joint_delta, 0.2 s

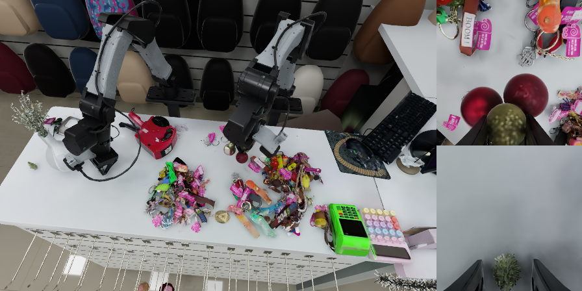R joints -20 112 72 -31 7 19, 393 -393 21, 27 -23 -94, -64 -77 1, 38. L joints -25 115 110 -86 0 -87, 342 72 148, -1 1 -100, 88 -47 -2, 28. Camera 766 3 748, -57 -1 -82, -8 100 4

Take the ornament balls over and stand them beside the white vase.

R507457507450503507501 L500500500500500500490
